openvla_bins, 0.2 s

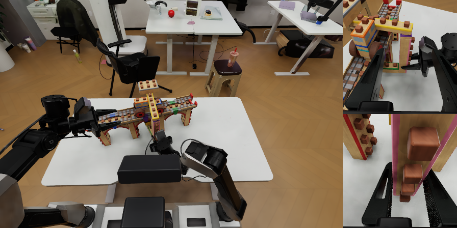R -83 116 826, -45 -50 75, 89 -35 30, 32. L -214 11 587, 86 -21 46, 46 71 -54, 56. Camera 804, 1 -63 -78

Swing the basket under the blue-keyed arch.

124 129 127 127 134 135 77 128 128 128 128 128 128 152
